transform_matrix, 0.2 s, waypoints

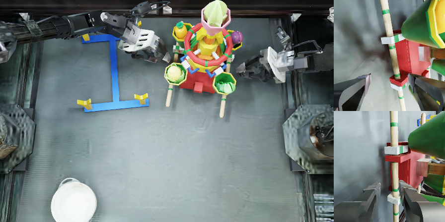R 200 -248 54, 11 80 -59, 14 57 81, 27. L 236 -4 65, -14 -70 -70, -29 -64 71, 56. Camera -151 -21 908, 26 0 -97, 0 -100 0
right matrix: -0.984 0.141 0.113 0.200 0.174 0.575 0.800 -0.248 0.048 0.806 -0.590 0.054; gripper: 0.027
left matrix: 0.947 -0.289 -0.137 0.236 -0.298 -0.644 -0.704 -0.004 0.115 0.708 -0.697 0.065; gripper: 0.056

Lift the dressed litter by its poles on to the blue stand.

right matrix: -0.984 0.140 0.113 0.199 0.174 0.575 0.800 -0.248 0.047 0.806 -0.590 0.054
left matrix: 0.976 -0.168 -0.136 0.241 -0.213 -0.638 -0.740 -0.011 0.038 0.751 -0.659 0.067; gripper: 0.057
